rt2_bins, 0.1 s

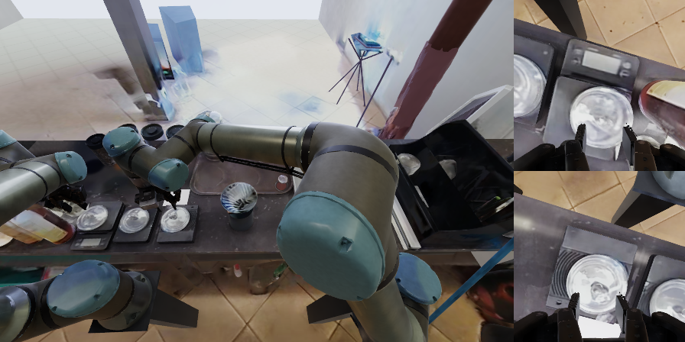R 258 286 130, 0 0 -100, -26 97 -1, 42. L 270 604 121, 0 0 -100, -26 96 0, 42. Camera -106 -4 772, 63 -3 -78, -3 -100 1

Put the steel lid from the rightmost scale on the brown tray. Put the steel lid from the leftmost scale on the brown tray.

0 128 128 126 128 128 128 132 128 128 128 128 128 128 133
